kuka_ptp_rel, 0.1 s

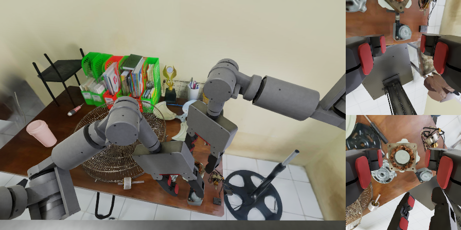R joints -4 95 10 -63 -99 -94 -66, 533 -118 135, 2 4 -100, -75 -66 -4, 106. L joints -127 -108 152 -91 -39 100 -68, 396 -58 117, -9 -39 -92, -23 -89 40, 92. Torso joints 592. Base. Camera 133 -3 799, 72 1 -70, 0 -100 0

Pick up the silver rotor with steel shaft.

R: GRIP(105.6)
L: PTP_REL {A1 0.00, A2 0.04, A3 0.09, A4 0.07, A5 -0.09, A6 -0.09, A7 -0.04}
L: GRIP(106.0)
